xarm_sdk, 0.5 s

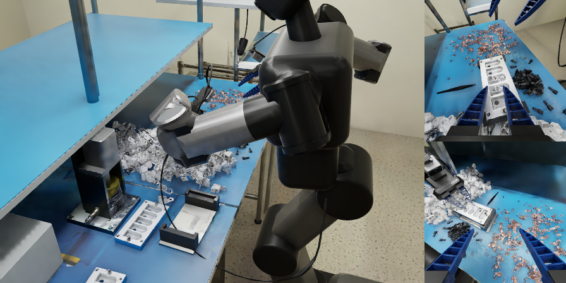R 242 -410 134, 74 33 -59, 40 -92 -2, 102. L 326 -229 68, -18 -79 -58, -96 27 -6, 35. Camera -49 917 755, 26 -81 -54, -95 -30 0
right.set_servo_cartesian([241.8, -409.7, 134.1, -178.1, -54.1, 22.1])
right.set_gripper_position(850)
left.set_servo_cartesian([326.3, -228.7, 68.0, -173.9, -54.4, -110.6])
left.set_gripper_position(289)

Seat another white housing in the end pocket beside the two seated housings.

left.set_servo_cartesian([325.8, -228.5, 86.1, -173.9, -54.4, -110.6])
left.set_gripper_position(280)
